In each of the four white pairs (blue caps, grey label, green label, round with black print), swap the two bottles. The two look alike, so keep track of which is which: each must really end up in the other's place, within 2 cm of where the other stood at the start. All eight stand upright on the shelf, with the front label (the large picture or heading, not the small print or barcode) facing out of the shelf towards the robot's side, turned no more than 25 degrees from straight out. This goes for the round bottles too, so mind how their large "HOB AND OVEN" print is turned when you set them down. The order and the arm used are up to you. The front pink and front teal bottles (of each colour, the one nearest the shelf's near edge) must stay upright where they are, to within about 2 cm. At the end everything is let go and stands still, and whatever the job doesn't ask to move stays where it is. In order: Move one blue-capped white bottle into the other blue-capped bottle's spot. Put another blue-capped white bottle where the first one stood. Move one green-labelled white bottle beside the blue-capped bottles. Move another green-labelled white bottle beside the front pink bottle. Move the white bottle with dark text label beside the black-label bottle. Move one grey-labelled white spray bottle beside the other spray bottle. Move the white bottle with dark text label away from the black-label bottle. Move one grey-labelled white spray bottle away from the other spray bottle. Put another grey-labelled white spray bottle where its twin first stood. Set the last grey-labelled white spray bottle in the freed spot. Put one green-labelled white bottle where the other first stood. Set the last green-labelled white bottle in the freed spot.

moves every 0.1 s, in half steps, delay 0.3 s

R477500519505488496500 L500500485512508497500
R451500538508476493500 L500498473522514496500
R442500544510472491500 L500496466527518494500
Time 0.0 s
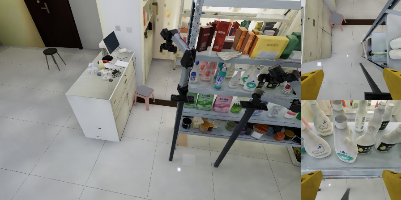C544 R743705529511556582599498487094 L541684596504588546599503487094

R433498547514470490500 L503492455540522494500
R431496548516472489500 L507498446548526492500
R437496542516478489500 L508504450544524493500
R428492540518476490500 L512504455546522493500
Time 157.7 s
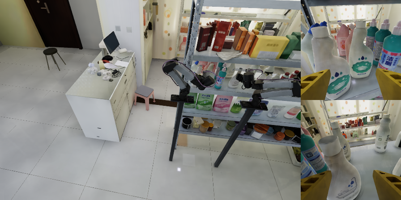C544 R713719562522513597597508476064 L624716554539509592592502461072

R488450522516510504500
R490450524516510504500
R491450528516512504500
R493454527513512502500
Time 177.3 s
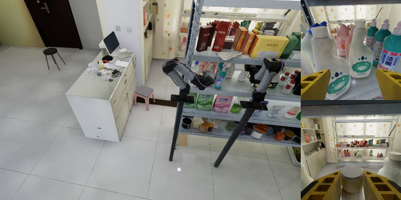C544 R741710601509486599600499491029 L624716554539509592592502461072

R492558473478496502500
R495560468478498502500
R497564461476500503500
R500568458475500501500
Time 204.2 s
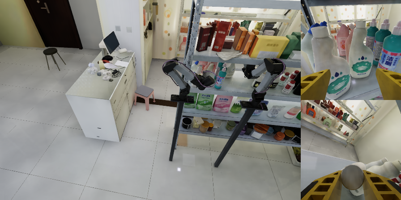C544 R747720600551517584571437469029 L624716554539509592592502461072

R525508478494518493490
R525508480494518493490
R525508480494518493490
R525508480494518493490
R523508481494518493490
R523508481494516493490
R520508484494514493490
R520508484494512495490
R519508486494512495490
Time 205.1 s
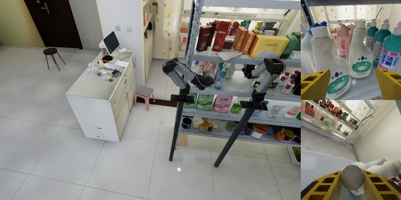C544 R746720600552517583571437468029 L624716554539509592592502461072

R517508487496510495490
R512506492496508495490
R507504496
R504504499
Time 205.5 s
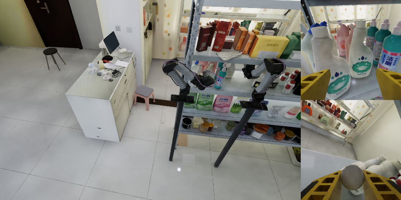C544 R748721599556517581569436466029 L624716554539509592592502461072

R501504502
R499502502
R499502504
hold
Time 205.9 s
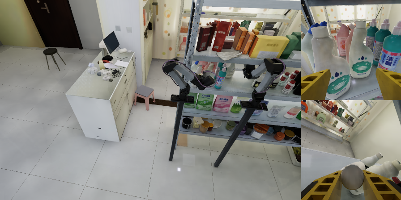C544 R749721598558517580567435465029 L624716554539509592592502461072

hold
hold
hold
hold
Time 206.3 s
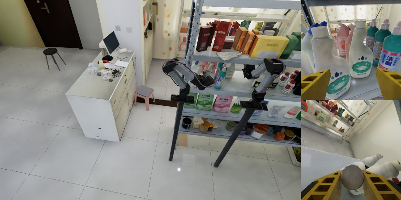C544 R749721598558517580566434465029 L624716554539509592592502461072

R500488500504502501490
R502476499506504500490
R503472497508506498490
R503466497510508497490
R501474496506508498490
R498480494504506499490
R494484495502504501490
R493484498
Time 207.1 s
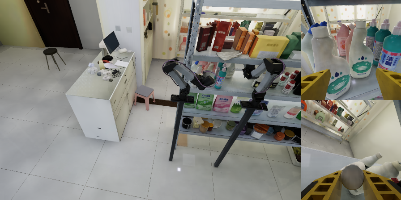C544 R750721597560517578565433464029 L624716554539509592592502461072

R491490498
R489494499501500502490
R489498497
R489498499
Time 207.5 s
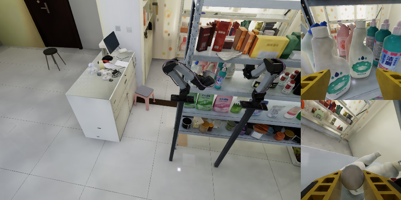C544 R750722597561517577564433464029 L624716554539509592592502461072

R489496499
R489496499
R489496499
R490496501
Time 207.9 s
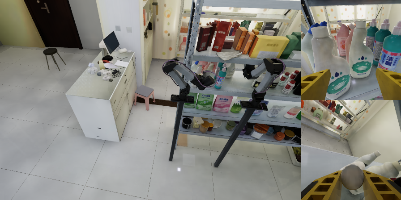C544 R750722596562517577564432464029 L624716554539509592592502461072

R490496501
R492496500
R492496502
R492496502
R494496502
R497496503
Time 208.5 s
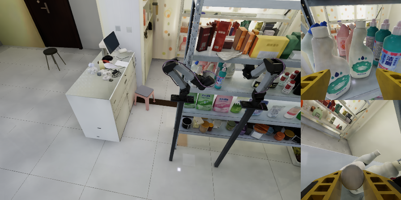C544 R749722596562517576564432463029 L624716554539509592592502461072

R497496503
R497496503
R497496503
R497498503
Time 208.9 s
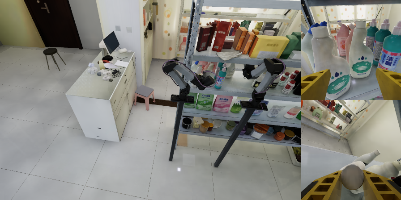C544 R749722596562518576564433463029 L624716554539509592592502461072

R497498503
R497498503
R497498503
R497496503
R497498503
R497498503
R497498503
R499498502
R497498503
R499498502
R499498502
R499498502
R489480512511484501490
R479462521519470501490
R473450523525460501490
R469438524532452501490
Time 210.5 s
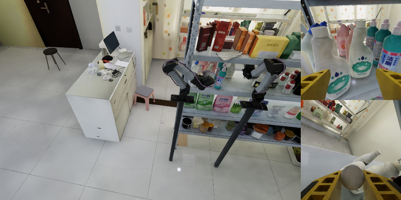C544 R749722596561518577565433464029 L624716554539509592592502461072

R464438521535450506490
R460440518536450508490
R455440509538456516490
R451440502540460523490
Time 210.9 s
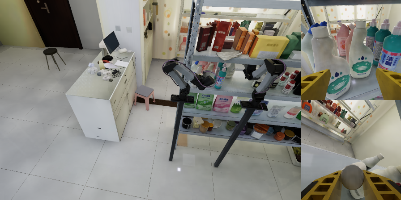C544 R749722596551516584569434471029 L624716554539509592592502461072

R444442496540464530490
R439444491539468534490
R441450484538474537490
R443454477537480539490
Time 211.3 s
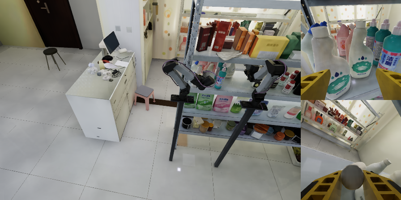C544 R746721595539513591577442476029 L624716554539509592592502461072

R445464470532486538490
R449474463527492540490
R454480457522498537490
R460486451517502537490
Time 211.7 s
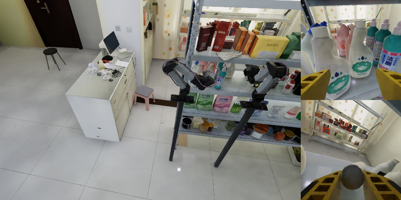C544 R740720591531509595587457476029 L624716554539509592592502461072

R464492448512506534490
R467496445509510531490
R471500446506510527490
R475504445505512524490
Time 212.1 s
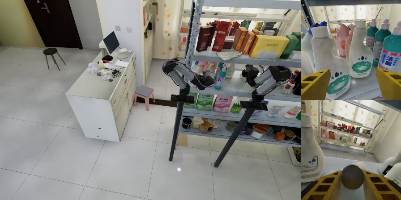C544 R732719583528508596593474475029 L624716554539509592592502461072

R478506446504512522490
R478506448501512518490
R480502454501512516490
R484498459502510514490
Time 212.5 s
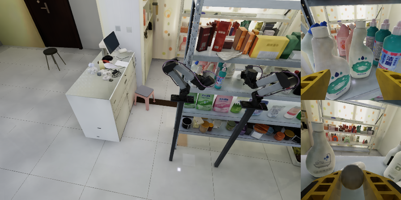C544 R725719574529508595595486472029 L624716554539509592592502461072

R491498471501510510490
R492494479500508508490
R491492484500506506490
R486488488
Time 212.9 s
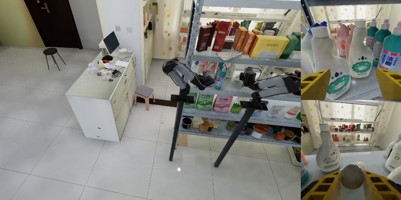C544 R721719568531509595595494470029 L624716554539509592592502461072

R487488491
R486490494501500502490
R484492494501496504490
R479492494501494504490
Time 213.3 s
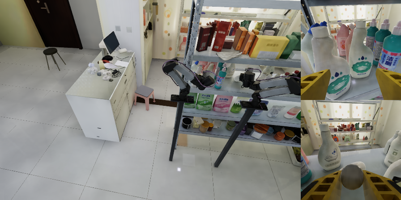C544 R720719565533510594595497468029 L624716554539509592592502461072

R478492496501492504490
R481492499501494502490
R484492503501494502490
R486492502501494502490
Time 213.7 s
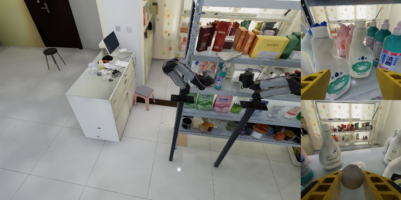C544 R719719563533509594594498467029 L624716554539509592592502461072

R487492504501494502490
R485492505501494502490
R485490505501494502490
R487490504501494502490
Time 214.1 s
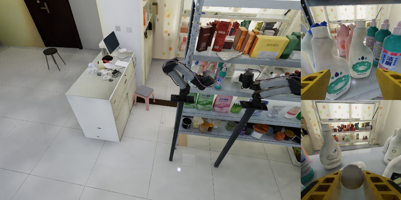C544 R718719563533509594594498467029 L624716554539509592592502461072

R488492503501494502490
R490492503
R492494502
R494494502
R496494501
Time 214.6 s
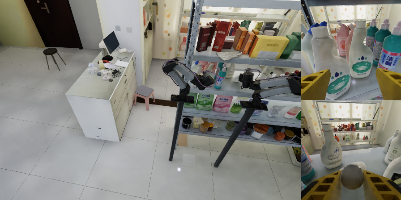C544 R717719563532510594595498468029 L624716554539509592592502461072

R496496501
hold
hold
hold
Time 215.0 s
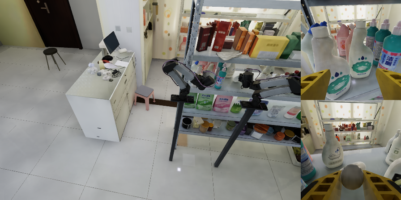C544 R717719563531510595595498469029 L624716554539509592592502461072

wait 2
R502498501501500502509
hold
R499482511505498503500
R496468522512496505500
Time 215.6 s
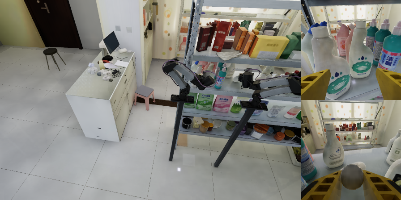C544 R716719563530510595595498470029 L624716554539509592592502461072

R498456530516496506500
R504444534522498510500
R508440535526500509500
R513440536526502509500
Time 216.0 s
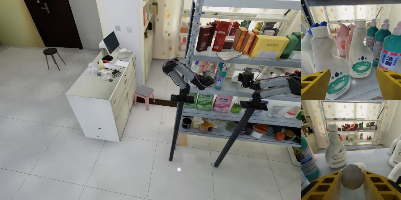C544 R715718566525510596597498475029 L624716554539509592592502461072

R515442537527502507500
R518444539526502505500
R519450542524502503500
R521456542520502503500
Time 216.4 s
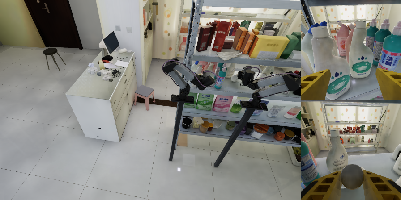C544 R716715571525505597597498476029 L624716554539509592592502461072

R523460543517504501500
R523466541516504499500
R525476543514504498500
R527484542510504497500
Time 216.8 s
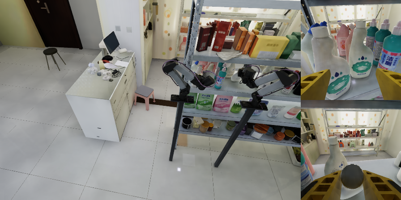C544 R718712578524500597597498476029 L624716554539509592592502461072

R527496540503504497500
R527508540497506497500
R520512525495506497500
R522514525493506498500
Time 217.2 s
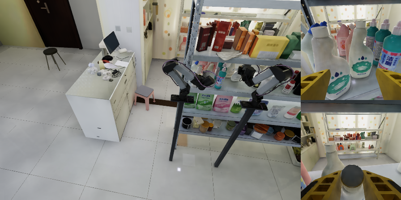C544 R720710586524497597597499475029 L624716554539509592592502461072

R523516522494506500500
R525516520494506500500
R524516518496506499500
R523514514496506499500
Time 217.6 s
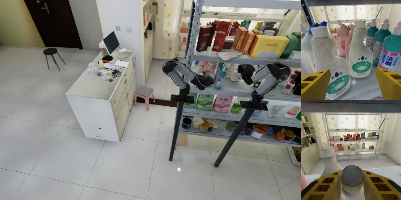C544 R722710591524497597597499476029 L624716554539509592592502461072

R522512517496508499500
R520512513496508499500
R522512512496510499500
R526510511496512499500
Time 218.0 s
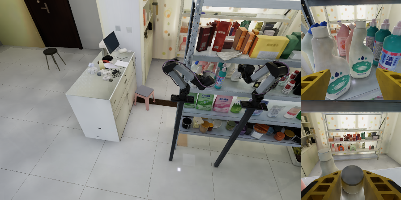C544 R723710594524497597597499476029 L624716554539509592592502461072

R526508509496512499500
R525510505496512499500
R523510501498510499500
R525510499498510499500
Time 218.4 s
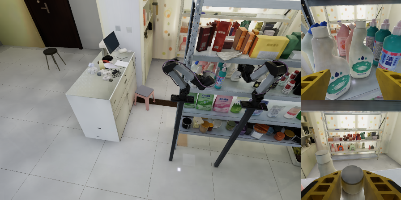C544 R723710596525497597597499475029 L624716554539509592592502461072

R524510497498510499500
R524508497498510499500
R520508496498510499500
R517508495498508499500
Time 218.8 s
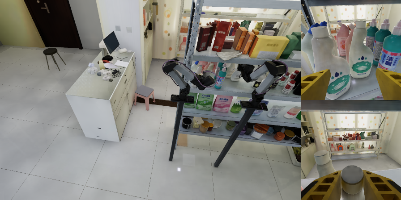C544 R724710597525498597597499475029 L624716554539509592592502461072

R513508496498508499500
R513508496498508499500
R509508495498506499500
R507508496
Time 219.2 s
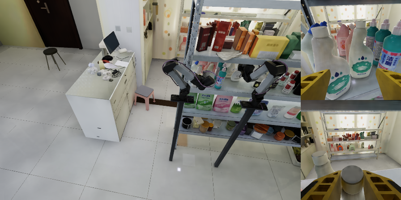C544 R725710597526497596596500474029 L624716554539509592592502461072

R505508496
R503508497
R501508498
R499508498
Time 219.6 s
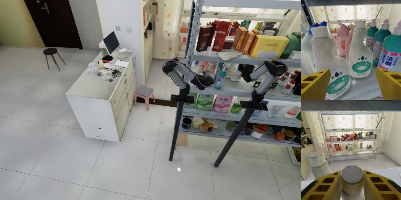C544 R726710596529497596596500471029 L624716554539509592592502461072

R499508498
R499508498
R499508498
R499508498
R500506500
R498506501
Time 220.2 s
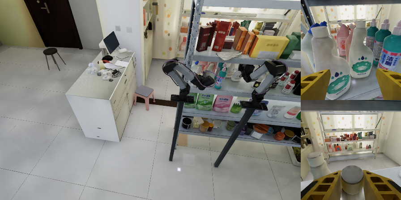C544 R726710596529497596596500471029 L624716554539509592592502461072

R498506501
R498506501
R498506501
R500506500
R500506500498500499531
R498506501498500499531
R496498501501498502517
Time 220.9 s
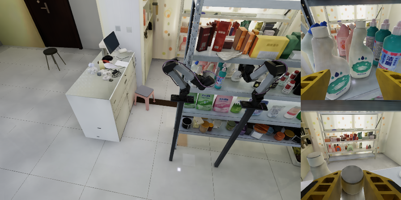C544 R726710596529497596596500471029 L624716554539509592592502461072

R493484504507498504500
R493480504510496505500
R493478504510496505500
R493480504510498505500
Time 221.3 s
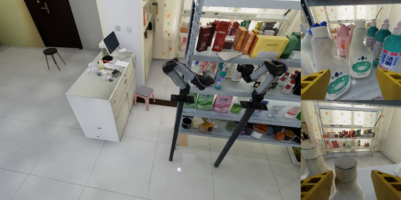C544 R727713596530502595595495470059 L624716554539509592592502461072

R495480504507498504500
R495484504507498504500
R497488503505498503500
R497488503
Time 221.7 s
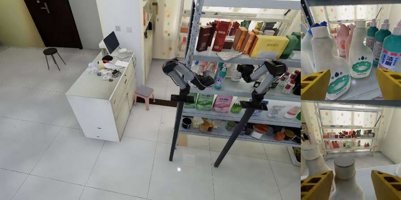C544 R727713596530500595595496470059 L624716554539509592592502461072

R497492503
R497500488
R496508474498502501500
R497510463
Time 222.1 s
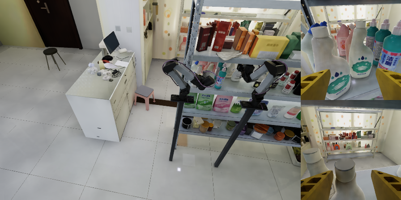C544 R727711596530499595595498470059 L624716554539509592592502461072

R498514457
R501520454494506495500
R501528454491508492500
R518534449483514478500
